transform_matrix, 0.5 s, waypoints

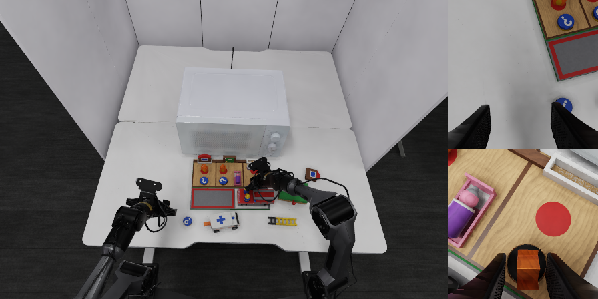R 396 -104 42, 42 26 -87, 52 -85 -1, 34. L 226 259 192, 52 -11 -85, -21 -98 0, 50. Camera -93 47 1073, 52 -1 -85, 2 -100 2
right matrix: 0.743 0.523 0.417 0.396 0.453 -0.852 0.262 -0.104 0.492 -0.006 -0.870 0.042; gripper: 0.034
left matrix: 0.828 -0.210 0.520 0.226 -0.180 -0.978 -0.108 0.259 0.531 -0.004 -0.847 0.192; gripper: 0.050

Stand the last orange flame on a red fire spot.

right matrix: 0.737 0.525 0.426 0.398 0.453 -0.851 0.266 -0.103 0.502 -0.003 -0.865 0.045; gripper: 0.031
left matrix: 0.830 -0.216 0.514 0.226 -0.183 -0.976 -0.115 0.259 0.527 0.001 -0.850 0.192
